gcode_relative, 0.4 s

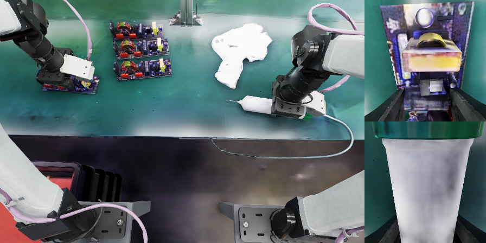R 297 -261 18, -1 0 -100, -98 17 1, 41. L 385 344 18, 0 0 -100, -100 7 0, 42. Camera 66 -8 567, 33 2 -95, 2 -100 -2

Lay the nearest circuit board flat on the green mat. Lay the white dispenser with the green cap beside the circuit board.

T1 G91 G1 X0.0 Y0.0 Z0.0 A0.0 B0.0 C0.0 S38.2
T2 G91 G1 X0.7 Y0.0 Z0.0 A0.3 B-0.2 C-0.1 S33.4
